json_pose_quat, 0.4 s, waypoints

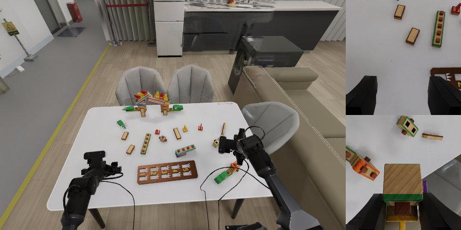R 314 -300 274, 49 -23 -84, 82 -19 53, 31. L 270 302 234, 68 3 -73, 3 -100 -1, 52. Camera -68 23 907, 69 -3 -72, -5 -100 0
{"right": {"position": [0.314, -0.300, 0.274], "rotation": [0.250, 0.761, 0.584, 0.132], "gripper": 0.031}, "left": {"position": [0.270, 0.302, 0.234], "rotation": [0.011, -0.931, -0.011, -0.366], "gripper": 0.052}}

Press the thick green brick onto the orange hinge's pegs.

{"right": {"position": [0.316, -0.343, 0.243], "rotation": [0.328, 0.600, 0.728, -0.054], "gripper": 0.000}}
